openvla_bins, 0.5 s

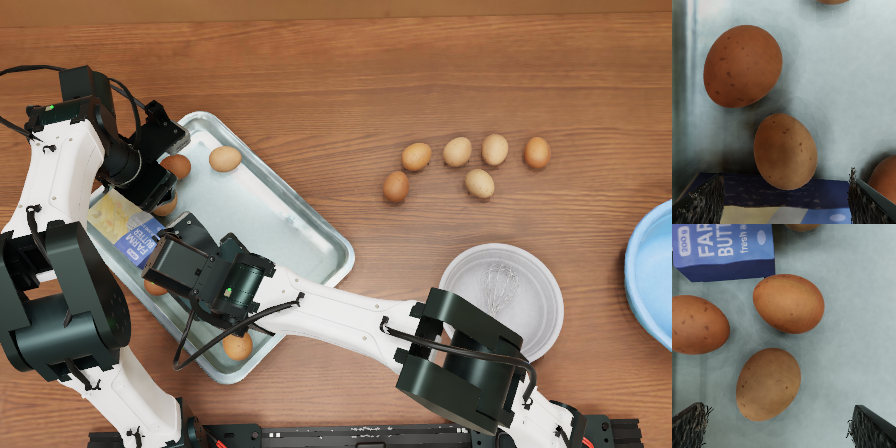R -189 68 844, -36 -9 93, 73 -64 22, 65. L -284 -59 893, 12 21 97, 79 58 -22, 60. Camera 898, -1 -34 -94

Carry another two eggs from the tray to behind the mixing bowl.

127 129 130 128 128 128 175 127 128 130 128 128 128 162
